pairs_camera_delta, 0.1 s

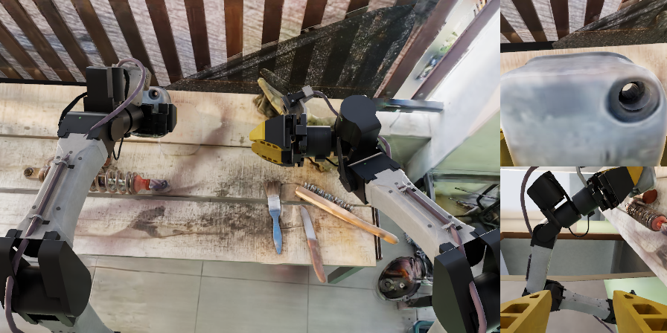R 13 -46 716, -100 -1 7, 6 34 94, 47. L -230 -122 861, 15 -26 95, 99 10 -13, 94. Camera 904, -2 -38 -92

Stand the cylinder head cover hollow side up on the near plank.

R: position x=-20 y=-9 z=+0 rotation rx=-1.1 ry=-0.9 rz=-3.9 grip=-1 | L: position x=+16 y=+23 z=-48 rotation rx=+10.4 ry=+8.2 rz=+6.7 grip=-41
